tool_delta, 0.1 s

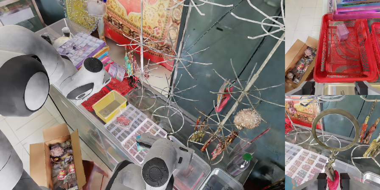R 103 711 328, 25 73 64, 93 0 -36, 17. L -250 739 593, -26 93 26, 67 -2 74, 53. Camera 888, 0 78 62, 100 0 0

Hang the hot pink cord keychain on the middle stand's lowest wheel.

R523470526499500501497 L527518527507508489501
